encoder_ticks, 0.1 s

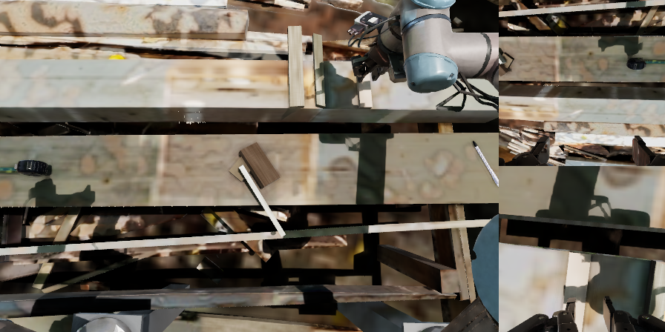R joints 90 -55 87 -123 -89 -6, 684 -243 799, 4 1 -100, -13 99 1, 33. L joints 73 -126 111 -102 -83 -16, 371 446 1173, 48 -1 -88, -2 100 -2, 88. Camera 261 47 1548, 23 2 -97, 2 -100 -1
3074,1421,3036,646,1033,1977,33,2877,610,3315,886,1109,1867,88

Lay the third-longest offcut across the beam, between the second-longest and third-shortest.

3076,1411,3044,642,1034,1967,33,2877,610,3315,886,1109,1867,88
